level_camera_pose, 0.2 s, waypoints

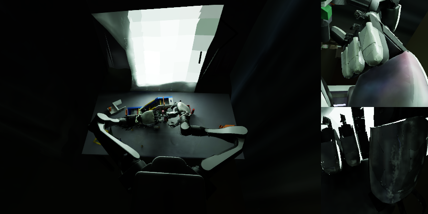R 85 1001 608, -80 42 44, -51 -7 -86, 34, tips 30 100 74, 32 41 79, 27 73 8, 43 70 -3, 56 69 -17. L 14 1069 557, 71 70 -11, 70 -71 1, 14, tips 27 -89 77, 28 -48 79, 22 -72 16, 38 -71 6, 54 -70 -5. Camera 1221, 1 84 54, 100 -2 0
R521750402420542544449493414034t500500500i500500500m500500500r500500500l500500500 L504767389571570489570429501014t500500500i500500500m500500500r500500500l500500500

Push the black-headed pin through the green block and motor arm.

R521750402420542544449493414000 L503767391571570489570429501000
